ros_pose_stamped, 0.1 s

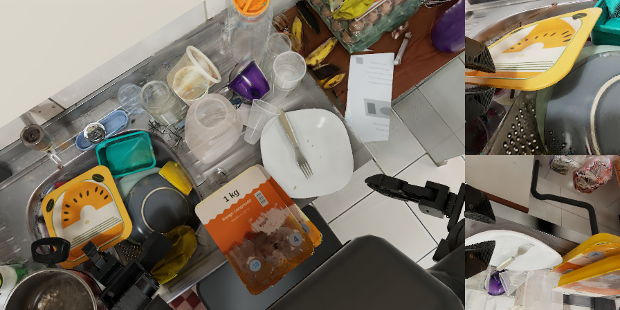R 120 -299 59, 73 44 -53, 45 28 85, 25. L 372 337 -1, 63 30 -72, -74 -7 -67, 16. Camera 217 30 970, 15 -11 -98, -57 -82 0
right_pose: {position: {x: 0.1203, y: -0.2995, z: 0.0588}, orientation: {x: 0.426, y: 0.764, z: 0.421, w: 0.241}}
right_gripper: {position: 0.0248}
left_pose: {position: {x: 0.3716, y: 0.3371, z: -0.0013}, orientation: {x: -0.713, y: 0.593, z: -0.158, w: 0.339}}
left_gripper: {position: 0.0164}

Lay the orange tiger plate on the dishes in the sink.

right_pose: {position: {x: 0.1203, y: -0.2996, z: 0.0588}, orientation: {x: 0.425, y: 0.764, z: 0.421, w: 0.240}}
right_gripper: {position: 0.0243}
left_pose: {position: {x: 0.3716, y: 0.3372, z: -0.0012}, orientation: {x: -0.714, y: 0.593, z: -0.157, w: 0.338}}
left_gripper: {position: 0.0260}
